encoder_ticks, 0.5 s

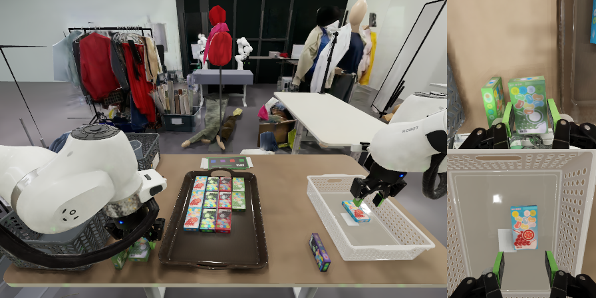R joints 4 -16 -9 -151 -2 142 -4, 436 -445 76, 9 1 -100, 4 -100 0, 58. L joints -22 -25 -12 -163 -1 143 -30, 309 215 48, 9 0 -100, -2 -100 0, 45. Camera -17 0 532, 86 0 -51, 1 -100 0
2093,1869,1947,332,2023,3660,2007,58,1792,1761,1915,191,2031,3679,1703,45

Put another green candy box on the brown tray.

2093,1869,1947,332,2023,3660,2007,58,1800,1857,1838,348,2085,3585,1597,44
